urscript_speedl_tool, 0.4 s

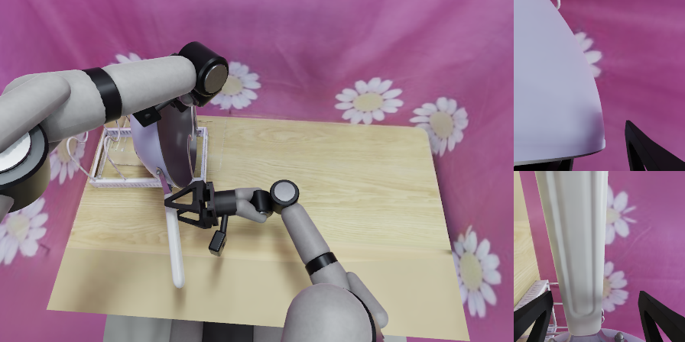R -178 629 221, -99 -2 -12, 1 -100 6, 70. L -210 499 482, -66 36 66, -32 -93 19, 40. Camera 820, 0 90 45, 100 0 0

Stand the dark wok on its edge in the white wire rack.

speedl(in_tool([-0.001, 0.000, -0.052, 0.00, -0.01, 0.02]), a=5) # right
rq_move(1) # right
speedl(in_tool([-0.003, 0.003, -0.053, 0.01, -0.01, 0.02]), a=5) # left
rq_move(77) # left
